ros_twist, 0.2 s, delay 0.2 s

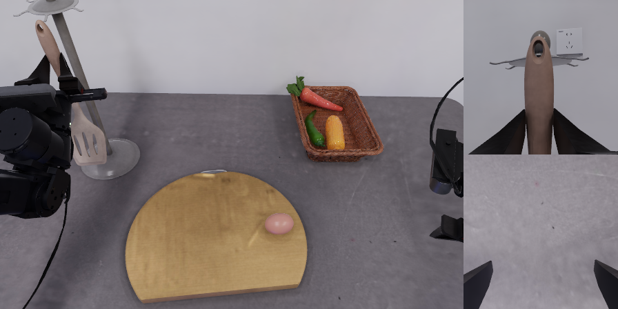R 292 -390 173, 20 14 -97, 92 -36 14, 88. L 481 262 328, 89 17 42, 18 -98 0, 23. Camera -35 -59 622, 71 2 -71, 3 -100 0

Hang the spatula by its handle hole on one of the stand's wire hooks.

right_twist: {linear: {x: 0.000, y: 0.000, z: 0.000}, angular: {x: 0.00, y: 0.00, z: 0.00}}
right_gripper: {position: 0.088}
left_twist: {linear: {x: 0.036, y: 0.004, z: 0.001}, angular: {x: 0.00, y: 0.00, z: 0.00}}
left_gripper: {position: 0.000}
